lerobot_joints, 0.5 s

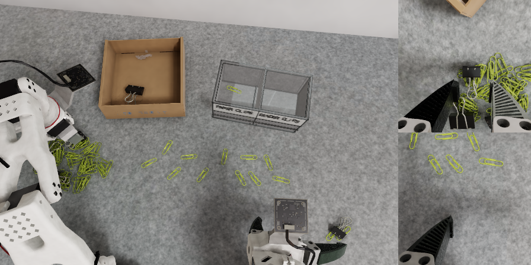R joints -7 -102 91 74 -89, 119 -118 37, 49 3 -87, 3 -100 -2, 111. L joints -33 43 -43 86 -153, 238 233 52, 4 3 -100, -63 -77 -5, 30. Camera 113 -19 497, 31 6 -95, 10 -99 -3
{"right_j1.pos": -6.7, "right_j2.pos": -102.0, "right_j3.pos": 90.5, "right_j4.pos": 73.6, "right_j5.pos": -89.3, "right_grip.pos": 100, "left_j1.pos": -33.4, "left_j2.pos": 43.1, "left_j3.pos": -43.2, "left_j4.pos": 86.4, "left_j5.pos": -153.5, "left_grip.pos": 27}

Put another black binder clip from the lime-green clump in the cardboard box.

{"right_j1.pos": -6.7, "right_j2.pos": -102.0, "right_j3.pos": 90.5, "right_j4.pos": 73.6, "right_j5.pos": -89.3, "right_grip.pos": 100, "left_j1.pos": -33.3, "left_j2.pos": 41.5, "left_j3.pos": -39.2, "left_j4.pos": 83.3, "left_j5.pos": -152.9, "left_grip.pos": 26}
